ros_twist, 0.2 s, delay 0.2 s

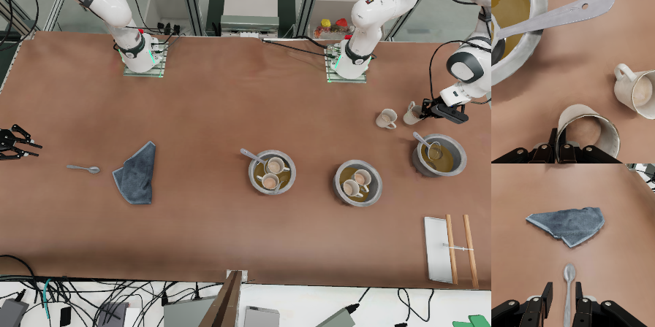R 560 -758 189, 9 71 -70, 99 -11 1, 30. L 315 790 85, -3 -11 -99, -40 -91 11, 7. Camera 881 24 1037, -32 -1 -95, -3 100 0

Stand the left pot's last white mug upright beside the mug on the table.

right_twist: {linear: {x: 0.000, y: 0.000, z: 0.000}, angular: {x: 0.00, y: 0.00, z: 0.00}}
right_gripper: {position: 0.030}
left_twist: {linear: {x: 0.001, y: 0.000, z: -0.029}, angular: {x: 0.01, y: 0.01, z: -0.02}}
left_gripper: {position: 0.030}
